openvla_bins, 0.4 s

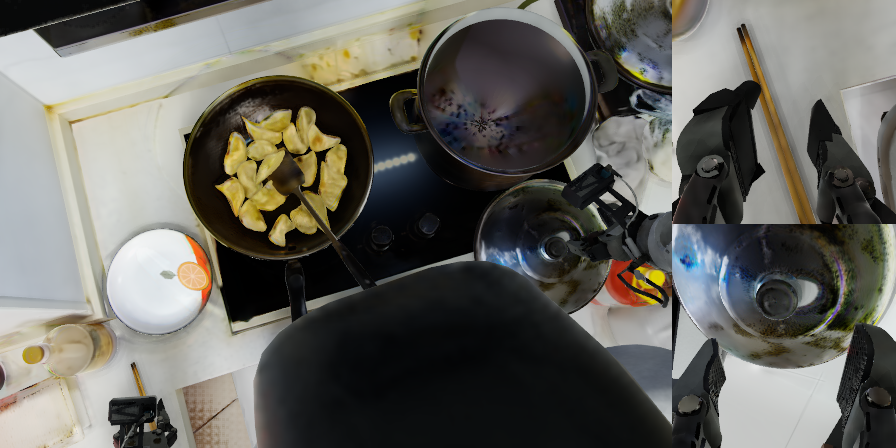R 418 15 835, -17 -5 98, 81 -58 11, 69. L -333 328 898, -25 -47 84, 96 0 28, 25. Camera 995, 0 -18 -98

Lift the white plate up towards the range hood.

115 93 84 131 118 138 147 138 108 129 129 101 175 56
